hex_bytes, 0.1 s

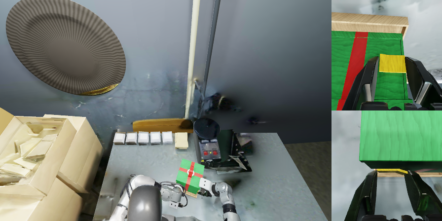R 213 991 255, -59 78 19, 34 3 94, 35. L 87 989 272, 16 86 49, -95 0 31, 35. Camera 1071, 1 75 66, 100 -1 0

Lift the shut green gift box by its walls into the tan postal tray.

7FC7D48007FF81C804FFF7F58087F47EB7ED7F3FFF
